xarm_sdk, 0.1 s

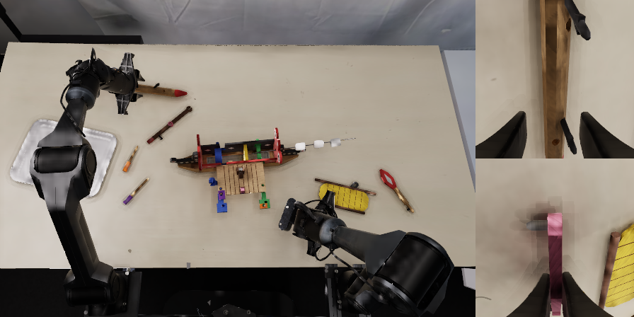R 160 -248 22, 16 -42 -89, 90 -31 31, 8. L 547 271 59, 40 -24 -88, 89 -14 44, 37. Camera 7 2 933, 34 -2 -94, 0 -100 2
right.set_servo_cartesian([160.3, -247.5, 21.9, 161.0, 19.0, 64.5])
right.set_gripper_position(67)
left.set_servo_cartesian([547.0, 271.3, 58.7, 153.5, 8.8, 76.7])
left.set_gripper_position(324)

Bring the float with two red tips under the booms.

right.set_servo_cartesian([160.4, -247.4, 24.3, 161.0, 19.0, 64.5])
right.set_gripper_position(0)
left.set_servo_cartesian([547.0, 271.3, 58.6, 153.6, 8.8, 76.8])
left.set_gripper_position(331)
